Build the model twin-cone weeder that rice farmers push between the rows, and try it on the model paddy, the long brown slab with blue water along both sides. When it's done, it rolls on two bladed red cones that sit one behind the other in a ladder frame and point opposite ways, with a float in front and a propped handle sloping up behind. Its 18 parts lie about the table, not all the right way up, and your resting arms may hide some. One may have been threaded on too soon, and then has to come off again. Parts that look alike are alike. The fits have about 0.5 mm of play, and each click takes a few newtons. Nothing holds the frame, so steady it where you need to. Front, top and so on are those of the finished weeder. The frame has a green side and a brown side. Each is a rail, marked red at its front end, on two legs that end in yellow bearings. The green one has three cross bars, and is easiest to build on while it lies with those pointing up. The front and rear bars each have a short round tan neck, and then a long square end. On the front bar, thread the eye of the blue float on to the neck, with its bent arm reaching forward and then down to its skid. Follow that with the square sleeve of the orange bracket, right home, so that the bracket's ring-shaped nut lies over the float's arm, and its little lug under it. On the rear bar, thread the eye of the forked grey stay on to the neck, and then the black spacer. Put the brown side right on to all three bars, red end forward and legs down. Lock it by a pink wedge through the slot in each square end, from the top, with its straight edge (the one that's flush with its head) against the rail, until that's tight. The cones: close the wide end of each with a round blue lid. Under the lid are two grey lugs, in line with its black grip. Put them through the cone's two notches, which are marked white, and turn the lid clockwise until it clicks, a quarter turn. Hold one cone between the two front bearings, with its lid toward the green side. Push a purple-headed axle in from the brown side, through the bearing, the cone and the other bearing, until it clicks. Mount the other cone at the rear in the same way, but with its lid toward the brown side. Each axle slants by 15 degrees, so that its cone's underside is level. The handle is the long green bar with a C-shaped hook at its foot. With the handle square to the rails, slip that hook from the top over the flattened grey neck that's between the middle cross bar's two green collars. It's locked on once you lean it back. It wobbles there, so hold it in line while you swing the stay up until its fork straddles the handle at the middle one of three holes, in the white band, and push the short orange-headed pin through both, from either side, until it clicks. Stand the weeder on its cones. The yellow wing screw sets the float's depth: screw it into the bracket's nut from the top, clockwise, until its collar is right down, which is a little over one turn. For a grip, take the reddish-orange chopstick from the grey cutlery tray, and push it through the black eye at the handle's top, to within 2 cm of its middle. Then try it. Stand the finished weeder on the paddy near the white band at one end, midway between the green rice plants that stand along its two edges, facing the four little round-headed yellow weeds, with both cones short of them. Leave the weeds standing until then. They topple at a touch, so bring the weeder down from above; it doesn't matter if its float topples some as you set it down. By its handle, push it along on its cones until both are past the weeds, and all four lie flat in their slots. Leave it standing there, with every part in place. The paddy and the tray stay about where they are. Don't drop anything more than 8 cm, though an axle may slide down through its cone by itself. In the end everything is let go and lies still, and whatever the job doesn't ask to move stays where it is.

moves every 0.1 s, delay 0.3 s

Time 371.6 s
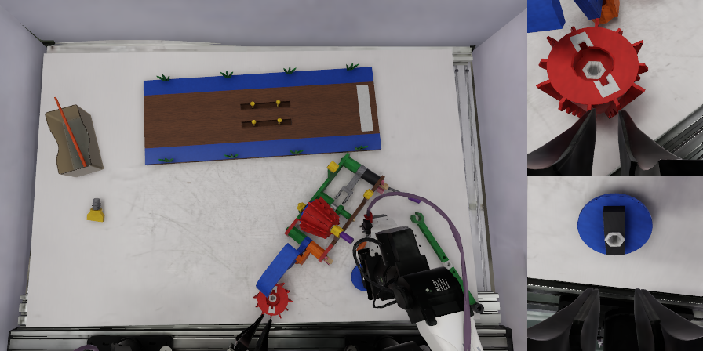C583 R567693216499600501598500522026 L507696196555524580583496444013

L493512501501501503500
L492512501500501504500
L493512501500500504500
L493511501500500504500
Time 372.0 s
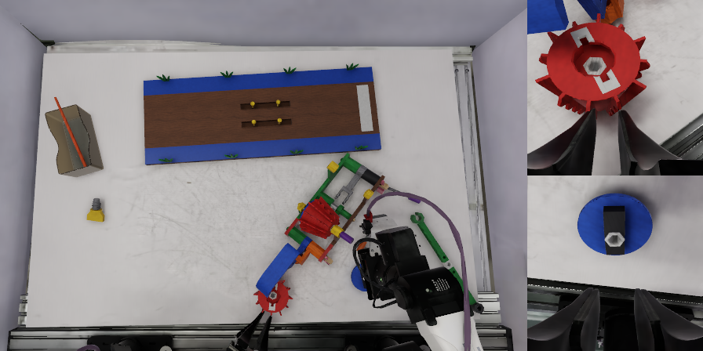C583 R567693216499600501598500522026 L507696197555523581583496445013

L495508501
L497505501
L499502501
hold
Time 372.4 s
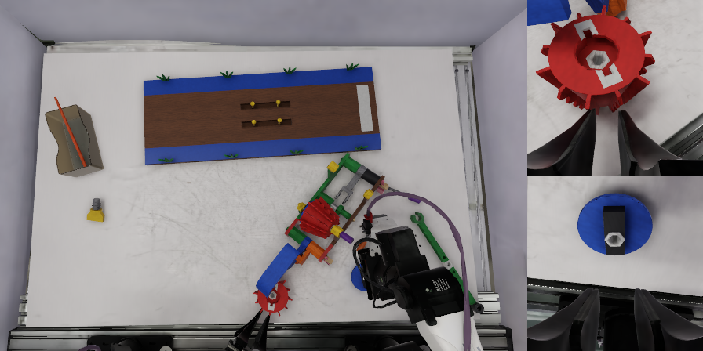C583 R567693216499600501598500522026 L505699197554525580583499444013

hold
hold
hold
L499499498500503500500
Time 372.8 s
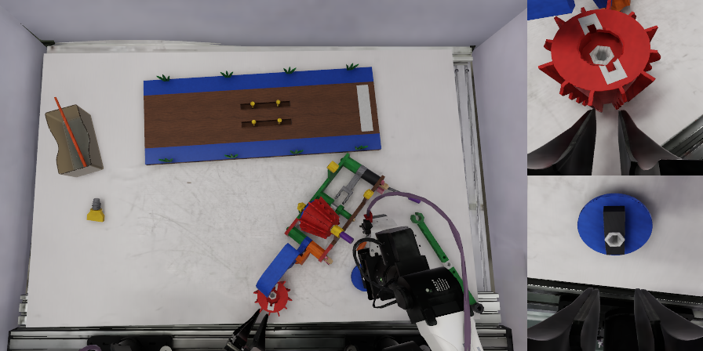C583 R567693216499600501598500522026 L505699197554525580583499444013

L499497497500506500500
L499495497501509500500
L501489498501512498500
L503484500500510495500
L503483501500508494500
L503484501500507494500
L503486500500505495500
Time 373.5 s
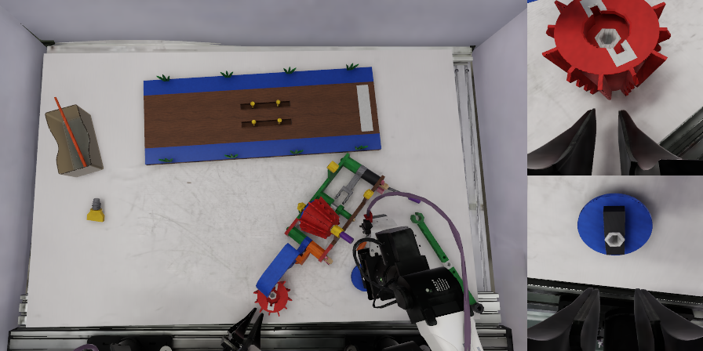C583 R567693216499600501598500522026 L502702197559528576579503438013

L504488499501504496500
L506487498501503495500
L506489498501502496500
L505489499500502496500
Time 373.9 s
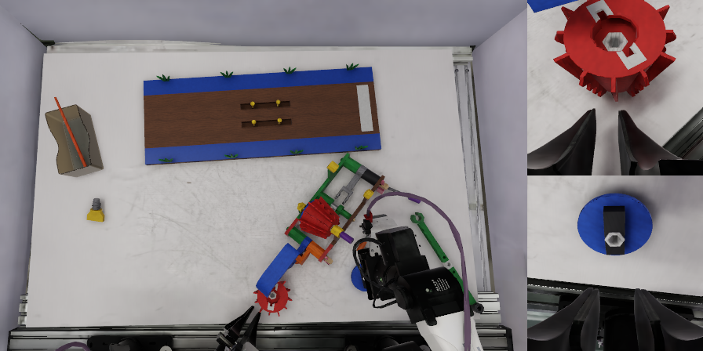C583 R566693216499600501598500522026 L501701198562528574576502435013

L505490499500501496500
L504490499500501496500
L503492499500500496500
L502495499
